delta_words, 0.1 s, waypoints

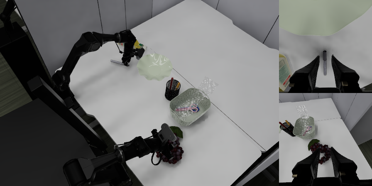R 143 1040 442, 66 65 38, 48 2 -87, 31. L -81 1219 1075, -11 99 1, -34 -2 -94, 36. Camera 1259, 0 83 56, 100 0 0

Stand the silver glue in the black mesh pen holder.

R left 1 tipaway 0 open 1 L left 2 down 20 tipright 1 open 1
